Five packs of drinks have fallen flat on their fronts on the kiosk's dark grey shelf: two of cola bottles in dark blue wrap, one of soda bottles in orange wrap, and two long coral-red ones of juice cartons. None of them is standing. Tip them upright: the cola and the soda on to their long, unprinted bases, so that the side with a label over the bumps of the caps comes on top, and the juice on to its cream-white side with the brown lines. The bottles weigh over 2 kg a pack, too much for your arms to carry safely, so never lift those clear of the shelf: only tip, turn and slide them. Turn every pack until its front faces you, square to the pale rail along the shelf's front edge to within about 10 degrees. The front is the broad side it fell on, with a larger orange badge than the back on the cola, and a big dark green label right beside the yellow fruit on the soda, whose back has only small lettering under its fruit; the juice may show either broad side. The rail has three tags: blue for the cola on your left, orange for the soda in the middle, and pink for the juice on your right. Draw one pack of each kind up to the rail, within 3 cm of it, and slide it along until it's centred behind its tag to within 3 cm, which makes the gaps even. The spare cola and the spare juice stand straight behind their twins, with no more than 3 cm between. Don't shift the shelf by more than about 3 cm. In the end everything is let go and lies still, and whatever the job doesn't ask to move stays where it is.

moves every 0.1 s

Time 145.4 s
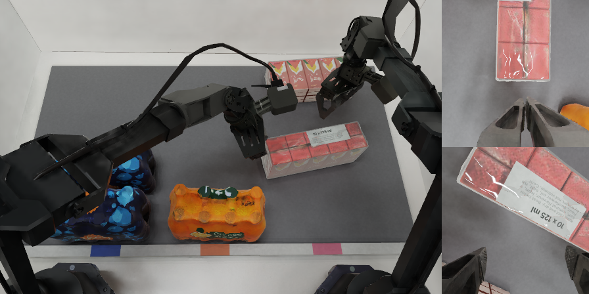C565 R568678358491595470424474440067 L526671334546589507521497402000

R485507505493542483500 L507476500503501498500
R487506505495534486500 L507478499503501497500
R489506504496527488500 L508479499503501497500
R494505503497515492500 L508480500503501497500
R497504503499505496500 L507483499502501498500
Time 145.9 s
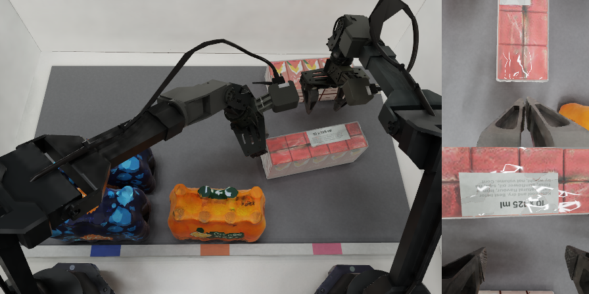C565 R565679359493594467403486481067 L526669334546589507520498402000

R499504503 L507483500502501498500
R499504503 L508483500503501497500
R499504503 L507484499503501497500
R499504503 L505488500
R498503503 L504492500
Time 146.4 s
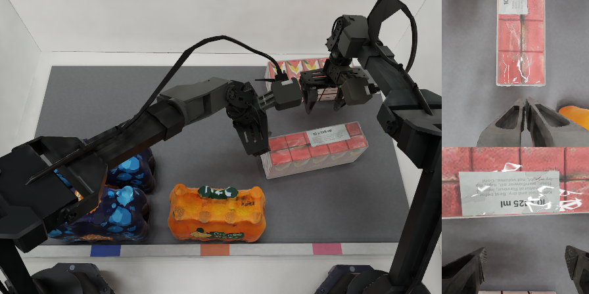C565 R565679359494594467403487481067 L528665334547588509519499402000

R498501502 L502496500
L501497500
hold
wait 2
R500514500
R500528499
